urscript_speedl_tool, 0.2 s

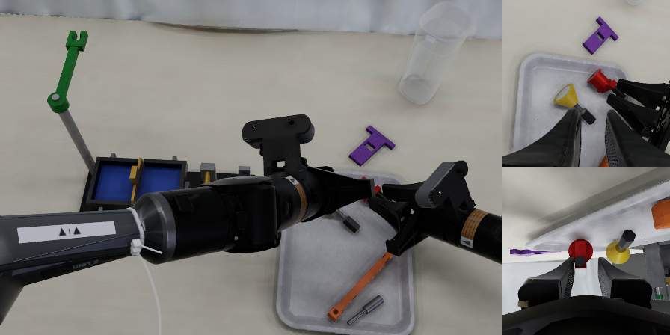R 201 698 352, -66 49 58, -70 -12 -70, 27. L 89 585 313, 43 74 52, 90 -42 -14, 18. Camera 743, 0 86 50, 100 0 0

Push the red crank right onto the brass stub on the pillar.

speedl(in_tool([0.000, 0.000, 0.022, -0.03, 0.03, 0.01]), a=5) # right
rq_move(188) # right
speedl(in_tool([0.000, 0.000, 0.000, 0.00, 0.00, 0.00]), a=5) # left
rq_move(212) # left
